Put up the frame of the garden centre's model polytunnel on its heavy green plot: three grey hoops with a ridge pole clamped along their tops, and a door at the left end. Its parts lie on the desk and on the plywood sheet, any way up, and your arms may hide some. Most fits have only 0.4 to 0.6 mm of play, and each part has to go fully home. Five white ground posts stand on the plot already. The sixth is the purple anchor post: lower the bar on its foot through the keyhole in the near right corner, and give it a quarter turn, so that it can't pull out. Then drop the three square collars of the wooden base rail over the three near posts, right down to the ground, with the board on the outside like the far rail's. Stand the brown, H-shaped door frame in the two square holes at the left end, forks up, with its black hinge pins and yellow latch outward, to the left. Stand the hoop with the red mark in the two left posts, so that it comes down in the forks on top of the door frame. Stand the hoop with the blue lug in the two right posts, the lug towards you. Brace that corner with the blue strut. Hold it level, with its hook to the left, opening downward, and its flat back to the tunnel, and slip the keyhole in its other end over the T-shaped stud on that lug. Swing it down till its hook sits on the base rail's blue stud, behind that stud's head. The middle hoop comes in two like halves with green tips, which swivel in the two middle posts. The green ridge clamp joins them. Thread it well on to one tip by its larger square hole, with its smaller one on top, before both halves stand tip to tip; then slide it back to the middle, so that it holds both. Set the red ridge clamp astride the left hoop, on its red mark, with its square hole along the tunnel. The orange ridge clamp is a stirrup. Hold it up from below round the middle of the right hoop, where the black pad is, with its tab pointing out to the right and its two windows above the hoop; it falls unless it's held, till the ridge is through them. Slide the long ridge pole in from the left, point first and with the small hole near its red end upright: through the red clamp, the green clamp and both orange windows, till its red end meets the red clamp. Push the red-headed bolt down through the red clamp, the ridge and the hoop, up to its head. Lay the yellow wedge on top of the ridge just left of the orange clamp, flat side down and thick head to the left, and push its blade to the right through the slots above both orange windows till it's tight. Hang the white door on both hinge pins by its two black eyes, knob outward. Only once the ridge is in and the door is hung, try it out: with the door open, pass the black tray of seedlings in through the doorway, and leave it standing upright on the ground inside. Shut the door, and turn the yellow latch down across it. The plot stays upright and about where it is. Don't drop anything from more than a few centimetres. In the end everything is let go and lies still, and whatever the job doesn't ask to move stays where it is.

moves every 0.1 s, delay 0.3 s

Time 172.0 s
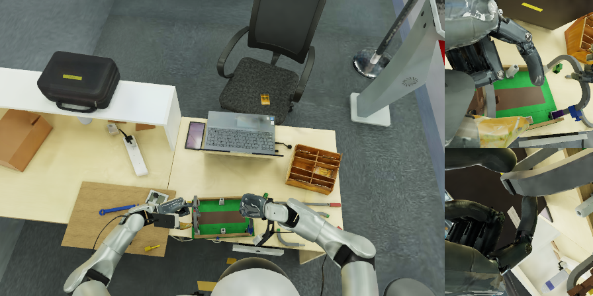C563 R528793335498587549400500496025e604746283 L475770318574545450445498416035e395757263

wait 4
R501487493 L488506505501496507489
R501474486 L477513509502492514489
R505473484497502504513 L470516511503490516500
R510479483493504507513 L470516510503490516500
R515489483489507508508 L470516510503490517500
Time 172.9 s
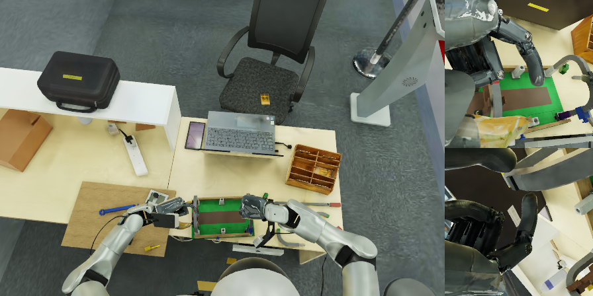C563 R528790333498588548400500496025e606746283 L473772319573551453449495414032e393756263

R516496484487508510500 L470516510503491517500
R516499484486508510500 L471516510503491517500
R517499485486508510500 L471515511503490517500
R517499485486508510500 L471515510503491516500
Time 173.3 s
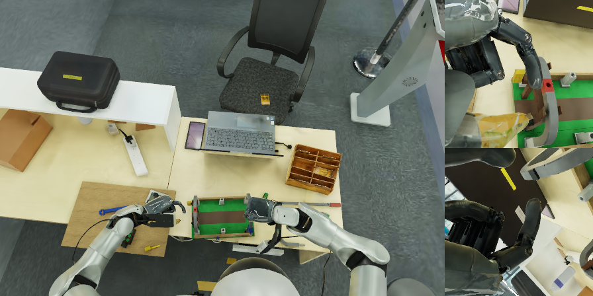C563 R532782326491592538401489503035e613745279 L461779324564569466464488408029e386752259

R517500484486509510500 L471515510503491516500
R516500484486509510500 L471515511503490516500
R517500484486508510500 L472515511504491516500
R517499484486508510500 L472515510503491516500
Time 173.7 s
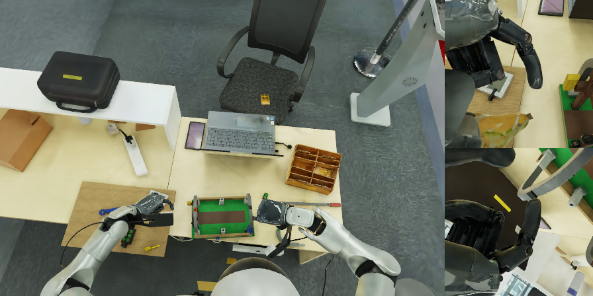C563 R539781319480596519405476518035e620747271 L449785328549584477480485403029e383749257

R517499484486508510500 L472515509503491516500
R516500484487508510500e517495480 L473515510503491516500
R517500484487509510500e517494480 L473515510503490516500
R517500484486508510500 L473515511503490516500
